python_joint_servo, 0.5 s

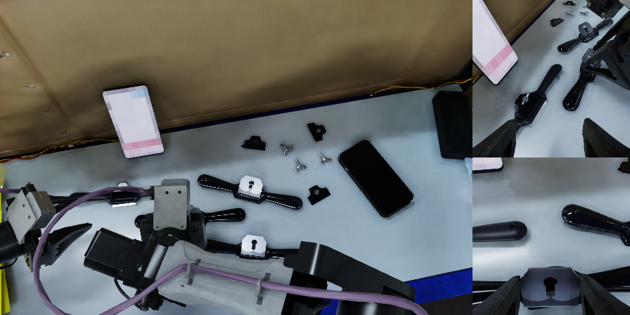R joints 59 130 88 -36 44 63, 331 104 46, 68 -21 -70, -20 -97 10, 43. L joints 33 118 73 -64 63 110, 344 272 110, 35 -83 -44, -92 -40 1, 49. Camera 112 50 739, 41 -8 -91, -19 -98 0
right.servo_j([1.038, 2.268, 1.537, -0.622, 0.763, 1.108])
right.gripper.move(0.043)
left.servo_j([0.571, 2.067, 1.279, -1.109, 1.092, 1.923])
left.gripper.move(0.049)

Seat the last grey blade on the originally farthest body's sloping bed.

right.servo_j([1.047, 2.331, 1.568, -0.643, 0.879, 1.174])
right.gripper.move(0.039)
